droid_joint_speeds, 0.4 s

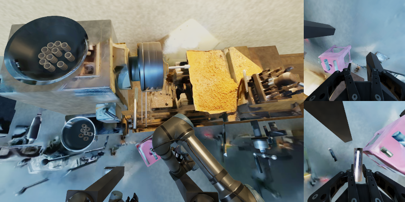R joints -55 -199 -113 35 95 -128, 229 -276 323, -17 2 -99, 30 95 -3, 31. L joints -195 -191 -126 43 109 42, -101 113 422, 31 -2 -95, -50 85 -18, 54. Camera 343 -60 1646, 27 2 -96, 1 -100 -1

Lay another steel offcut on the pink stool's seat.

[0.73, 0.30, 0.09, -0.46, -0.03, -0.59, 1.00, 0.00, 0.00, 0.00, 0.00, 0.00, 0.00, 0.39]
